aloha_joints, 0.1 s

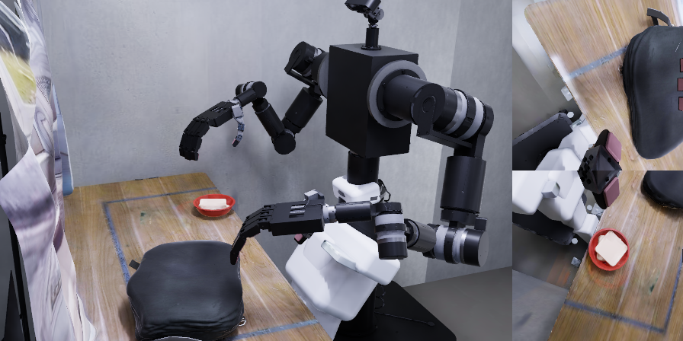R joints 119 -76 -80 -118 42 79 -10, 445 -293 262, 9 89 -44, 75 -35 -56, 117, tips -35 85 168, 64 208 225, 61 236 200, 62 255 169. L joints 69 69 64 89 -74 -68 -130, 486 435 201, -3 -92 -39, -85 -18 49, 117, tips -32 -93 163, 54 -217 211, 48 -243 185, 47 -261 153. Camera 1022 1682 915, -32 -88 -34, -94 34 0
[1.210, 1.206, 1.114, 1.559, -1.293, -1.191, -2.265, 0.96, -0.032, -0.093, 0.163, 0.054, -0.217, 0.211, 0.048, -0.243, 0.185, 0.047, -0.261, 0.153, 2.074, -1.318, -1.389, -2.054, 0.727, 1.373, -0.177, 1.00, -0.035, 0.085, 0.168, 0.064, 0.208, 0.225, 0.061, 0.236, 0.200, 0.062, 0.255, 0.169]

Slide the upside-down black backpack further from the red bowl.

done
